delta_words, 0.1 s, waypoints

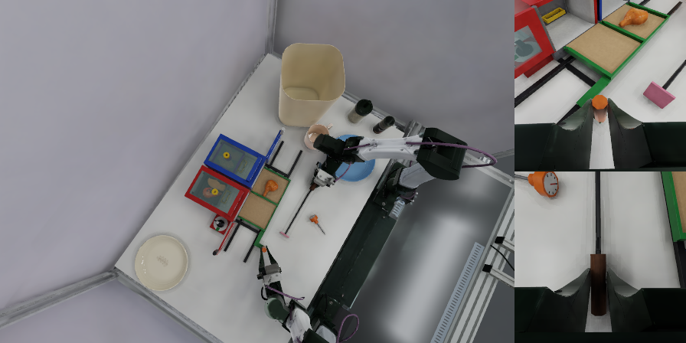R 233 965 123, -47 54 -70, -84 -2 54, 18. L 25 923 -124, -23 15 96, 97 0 23, 16. Camera 986, 0 98 18, 100 0 0

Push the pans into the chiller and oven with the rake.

R right 2 down 2 near 2 tipright 1 close 18 L right 1 down 3 near 1 tipaway 0 close 8
